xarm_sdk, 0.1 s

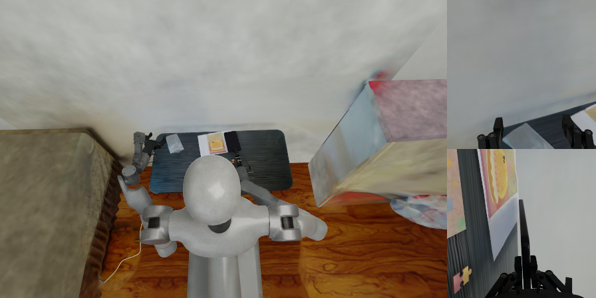R 463 -76 52, 96 17 -24, 24 4 97, 9. L 461 324 226, 93 -25 -26, -26 -97 3, 70. Camera -146 -24 1228, 47 1 -88, -1 -100 -2
right.set_servo_cartesian([462.6, -76.1, 51.6, 103.8, 0.0, 100.1])
right.set_gripper_position(107)
left.set_servo_cartesian([460.6, 323.8, 226.1, 174.3, -75.0, -9.3])
left.set_gripper_position(850)

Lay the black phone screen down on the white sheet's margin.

right.set_servo_cartesian([462.6, -77.1, 46.2, 104.1, -0.1, 100.0])
right.set_gripper_position(0)
